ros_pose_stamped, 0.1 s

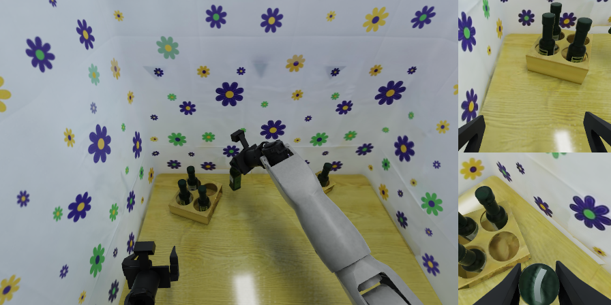R 751 34 223, 53 55 -65, 72 -70 -1, 31. L 441 259 172, 92 4 -40, 3 -100 -2, 89. Base. Camera 156 62 808, 74 -1 -67, -1 -100 0
right_pose: {position: {x: 0.7508, y: 0.0338, z: 0.2226}, orientation: {x: -0.837, y: -0.352, z: -0.384, w: 0.166}}
right_gripper: {position: 0.0311}
left_pose: {position: {x: 0.4412, y: 0.2595, z: 0.1719}, orientation: {x: -0.836, y: -0.008, z: -0.549, w: 0.019}}
left_gripper: {position: 0.0892}
base: {forward: 0.0000, left: 0.0000, turn_left: 0.000}

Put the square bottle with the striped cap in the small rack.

right_pose: {position: {x: 0.7500, y: 0.0040, z: 0.2244}, orientation: {x: -0.842, y: -0.338, z: -0.389, w: 0.157}}
right_gripper: {position: 0.0140}
left_pose: {position: {x: 0.4412, y: 0.2595, z: 0.1719}, orientation: {x: -0.836, y: -0.008, z: -0.548, w: 0.019}}
base: {forward: 0.0000, left: 0.0000, turn_left: -0.001}
